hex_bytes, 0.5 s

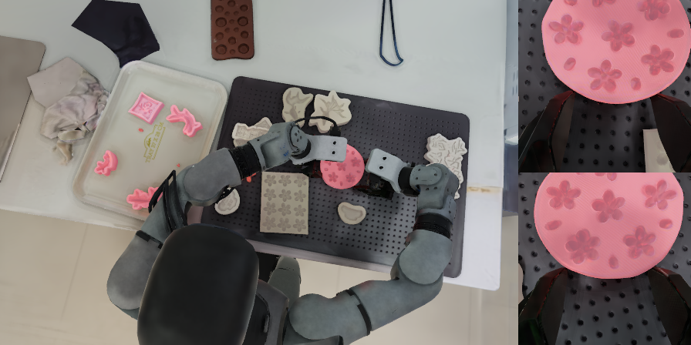R 240 743 159, -55 80 24, 41 1 91, 56. L 144 742 189, 55 83 -9, -15 0 -99, 57. Camera 774, 0 98 22, 100 0 0

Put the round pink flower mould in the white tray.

8AE80372980080080055789F80571F80080080053A
